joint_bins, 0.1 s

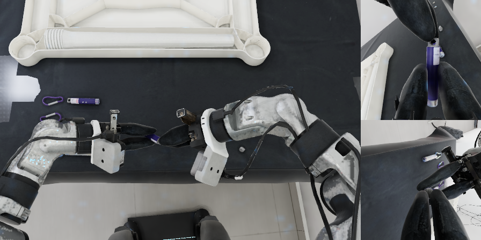R joints -76 -58 62 12 -10 -51 34, 271 -11 131, -2 80 -60, 15 60 79, 3. L joints -55 47 -44 25 -21 -38 -56, 285 21 111, 1 -93 -36, -81 20 -55, 12. Camera 149 -8 719, 26 -5 -96, -11 -99 3

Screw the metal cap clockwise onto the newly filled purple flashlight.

135 127 127 128 135 131 123 0 128 127 129 130 128 125 128 0
